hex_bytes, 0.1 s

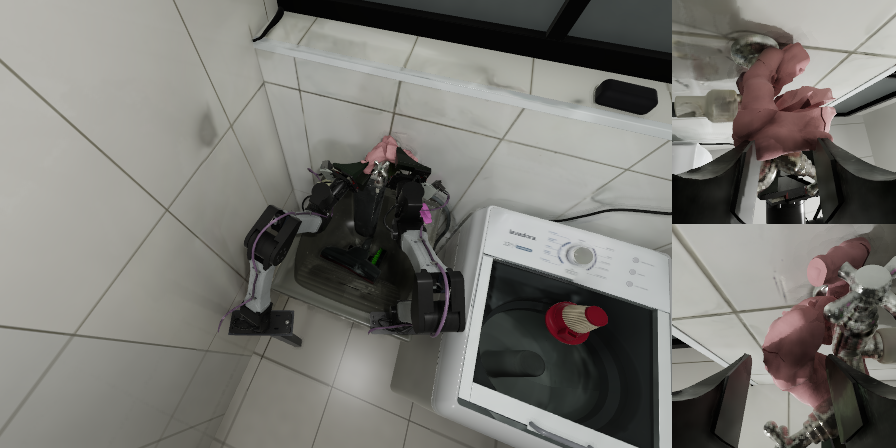R 176 676 572, 16 -4 99, -15 99 6, 65. L 89 726 581, 64 -26 72, -38 -93 0, 42. Camera 970, -2 89 46, 100 2 0

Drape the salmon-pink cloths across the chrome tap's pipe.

7FD7FB7FF80C7E17F9551800800800800800800843
